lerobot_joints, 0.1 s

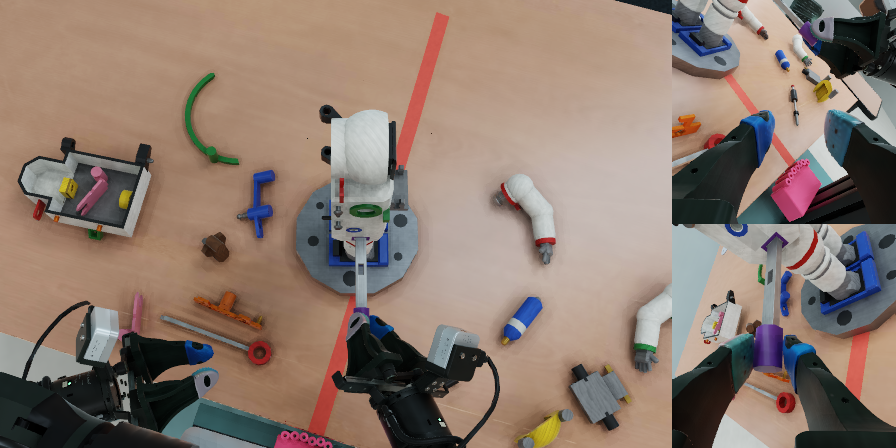R joints -27 23 -26 101 54 10 -1, 205 -27 141, 73 60 -33, 21 -66 -73, 16. L joints 10 -56 69 72 -40 -35 -63, 118 125 126, 56 -83 -9, -62 -48 62, 30. Camera 60 -38 912, 30 9 -95, 28 -96 0
{"right_j1.pos": -27.4, "right_j2.pos": 23.3, "right_j3.pos": -26.3, "right_j4.pos": 101.0, "right_j5.pos": 53.6, "right_j6.pos": 9.9, "right_j7.pos": -0.7, "right_grip.pos": 17, "left_j1.pos": 9.7, "left_j2.pos": -56.3, "left_j3.pos": 69.1, "left_j4.pos": 72.2, "left_j5.pos": -39.9, "left_j6.pos": -34.9, "left_j7.pos": -63.3, "left_grip.pos": 32}

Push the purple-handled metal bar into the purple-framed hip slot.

{"right_j1.pos": -26.1, "right_j2.pos": 22.7, "right_j3.pos": -26.4, "right_j4.pos": 100.7, "right_j5.pos": 54.1, "right_j6.pos": 9.1, "right_j7.pos": -2.0, "right_grip.pos": 14, "left_j1.pos": 9.7, "left_j2.pos": -56.3, "left_j3.pos": 69.1, "left_j4.pos": 72.2, "left_j5.pos": -39.9, "left_j6.pos": -34.9, "left_j7.pos": -63.3, "left_grip.pos": 32}
